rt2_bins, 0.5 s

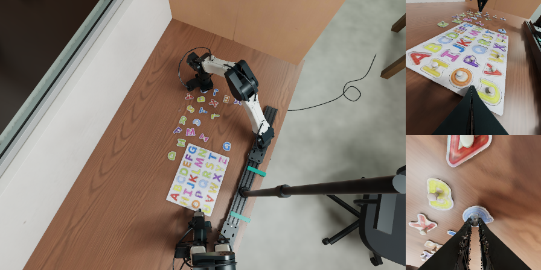R 387 -440 19, 0 0 -100, 72 -70 0, 14. L 155 165 19, 34 -81 -47, -89 -44 13, 0. Camera 166 119 1115, 11 -27 -96, -92 -39 0

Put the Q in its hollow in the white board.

0 135 128 163 122 108 108 255 128 128 128 128 128 128 255
